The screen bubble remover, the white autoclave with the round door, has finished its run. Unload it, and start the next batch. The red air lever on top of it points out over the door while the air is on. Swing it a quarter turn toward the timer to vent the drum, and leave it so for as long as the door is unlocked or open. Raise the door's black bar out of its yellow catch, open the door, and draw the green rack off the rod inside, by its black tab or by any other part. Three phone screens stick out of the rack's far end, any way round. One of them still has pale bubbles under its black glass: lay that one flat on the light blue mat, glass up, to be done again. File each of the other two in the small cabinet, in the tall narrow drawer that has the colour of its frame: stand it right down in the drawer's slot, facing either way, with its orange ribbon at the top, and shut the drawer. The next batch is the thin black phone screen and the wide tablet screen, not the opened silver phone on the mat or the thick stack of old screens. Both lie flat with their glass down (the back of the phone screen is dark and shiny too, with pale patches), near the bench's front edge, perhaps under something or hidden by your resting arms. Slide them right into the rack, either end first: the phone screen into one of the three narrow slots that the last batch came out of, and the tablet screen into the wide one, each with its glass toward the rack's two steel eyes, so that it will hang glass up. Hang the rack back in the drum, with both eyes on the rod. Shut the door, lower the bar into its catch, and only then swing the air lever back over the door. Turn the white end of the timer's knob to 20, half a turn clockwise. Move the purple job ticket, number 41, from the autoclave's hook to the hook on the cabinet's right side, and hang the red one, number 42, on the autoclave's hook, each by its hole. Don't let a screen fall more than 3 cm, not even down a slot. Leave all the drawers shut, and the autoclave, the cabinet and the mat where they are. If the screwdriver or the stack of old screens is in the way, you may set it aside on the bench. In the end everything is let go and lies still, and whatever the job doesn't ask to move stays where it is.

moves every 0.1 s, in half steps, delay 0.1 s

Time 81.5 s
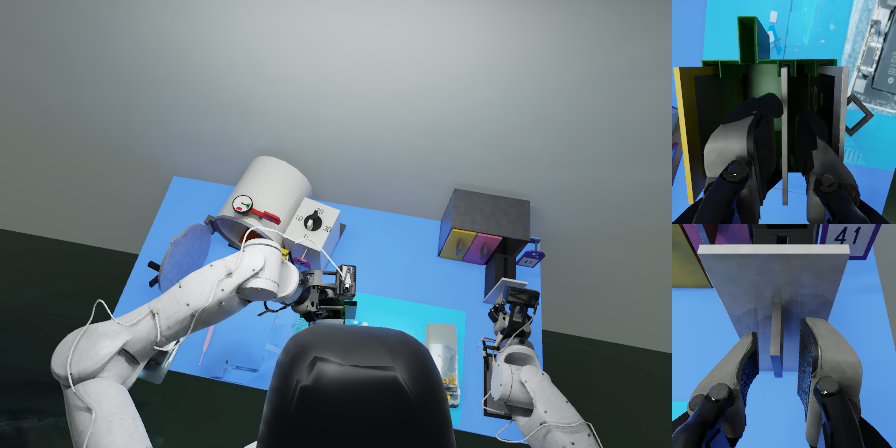C561 R610764347519536591598500480024e625716218 L501752333551586499497500400005e404700291

hold
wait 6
R497480480 L500472500
R491460463 L500446500
R476440452500496504500 L502420502
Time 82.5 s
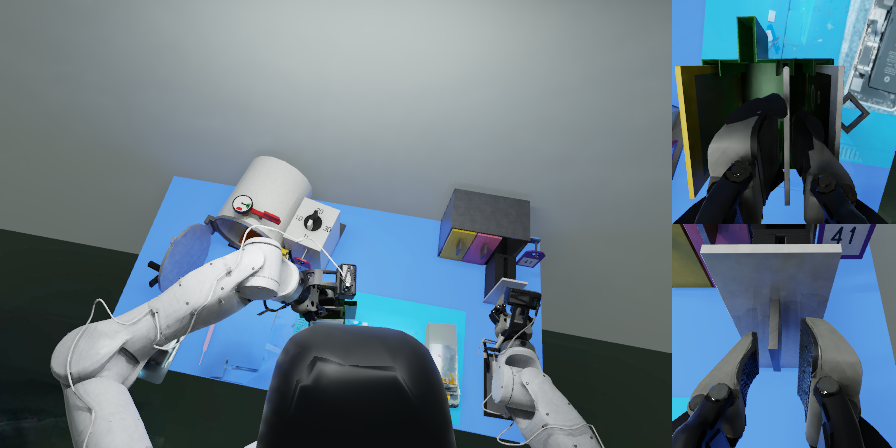C561 R610762344520536591598500479024e626714216 L501749332551586498498499400003e404698292

R466434444499492510500 L498412502
R435436467500478526500 L500400504
R411446488501466540500 L500394504
R410444501501466546500e480522469 L500390504e499424514
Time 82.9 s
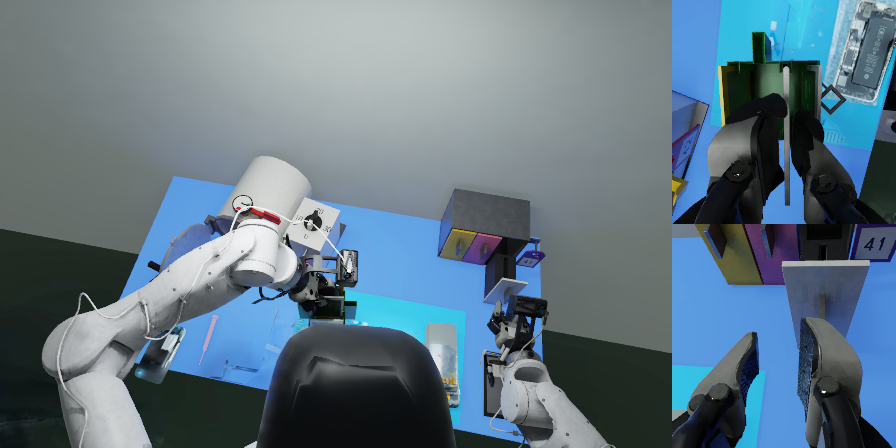C561 R596748337498537593598518495024e627706208 L500729332551586498498499400003e403689294

R410444503502466548500e483528485 L502388504e499416512
R410438507506466548500 L489416517497488482498
R410440507503466546500 L484442523489478463498
R410442507503466546500 L476474522481472455498
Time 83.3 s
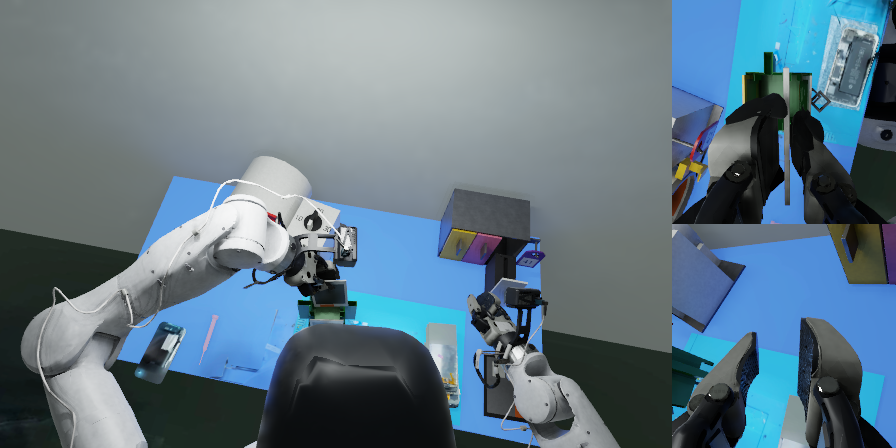C561 R578738337466530589586548516024e625710206 L501712333559581498502497400003e401681294

R406444507503464546500 L479488516477472454498
R408446507501464546500e502526552 L481498511473470454498
R408446507501464546500e494536559 L483500509471470454498
R406440507504464548500 L484502505471470456498
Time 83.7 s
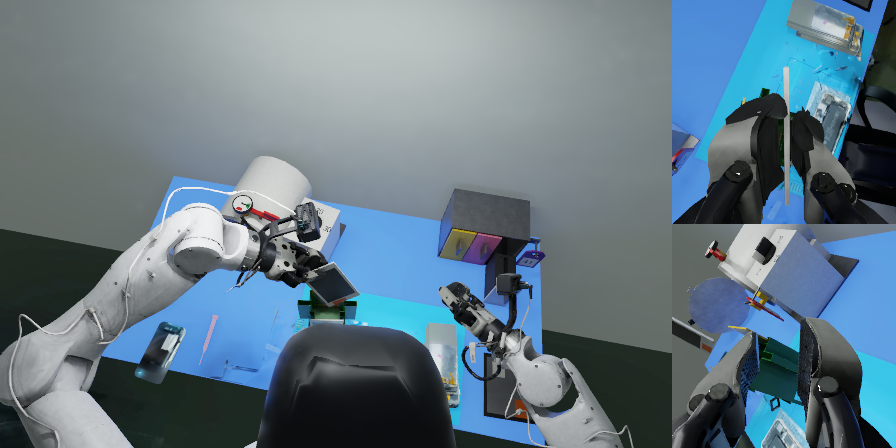C561 R559726337437512576558573536024e626713215 L498709337583556502518476404003e390687284

R406442507504462548500 L486504505469470456498
R412446506503466544500 L488506501469472456498
R418448508503470540500 L490508501469470456498
R436458505502476532500 L492508501469472456498
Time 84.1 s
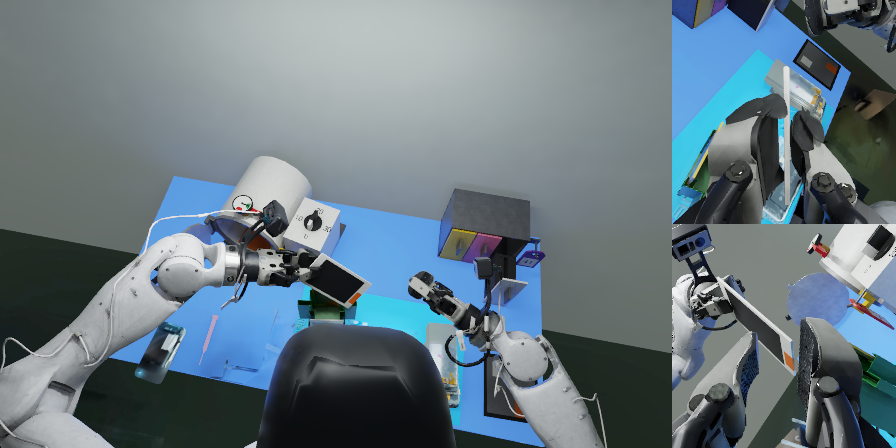C561 R541715338420487558520586548024e620724227 L496708338595527512525450417003e384693273

R454470503502482524500 L494510498469474456498
R478486502501492512500 L494512500469474454498
R492496501 L496514498468476452498
L500516496473484454498
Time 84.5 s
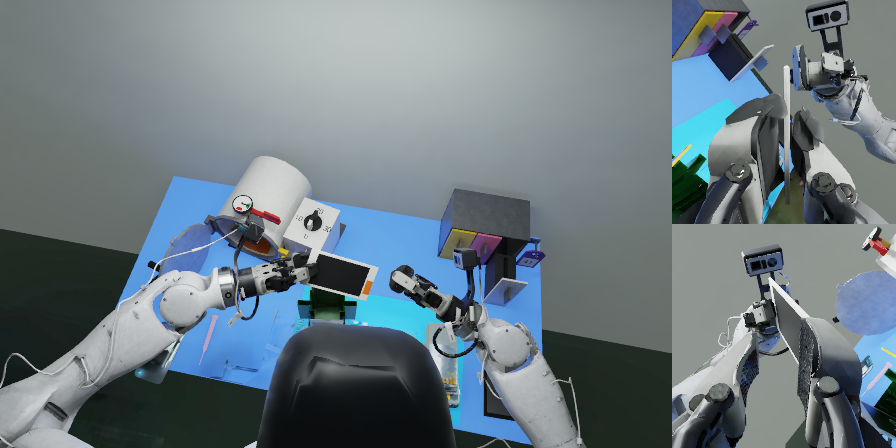C561 R533710338417475549503587550024e614731234 L496709340596499529519426435003e381698266

L502516496477488456498
L502514502481492465498
L502514502486496475498
L500506502493498486498
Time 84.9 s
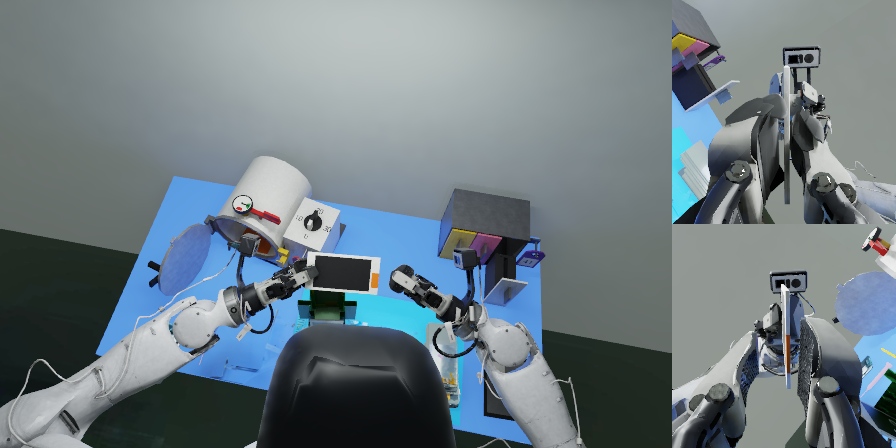C561 R533710338417475550503587550024e614731234 L496711339590477538501415448003e383705264

L500504500e506514494
Le502510494
hold
hold
